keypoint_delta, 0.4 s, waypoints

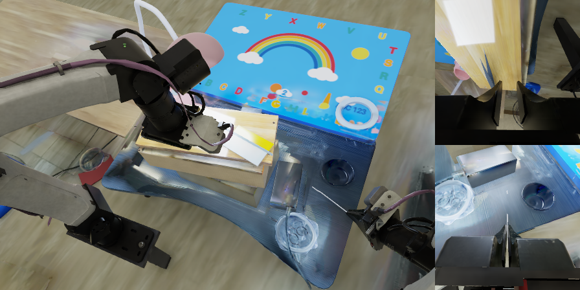R 166 742 224, -64 31 70, 73 -6 69, 1. L -215 546 361, -1 99 13, -38 11 -92, 26. Camera 761, -16 85 50, 98 19 0

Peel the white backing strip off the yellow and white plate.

R493503493497497499491500493 L512489513523500527519491517
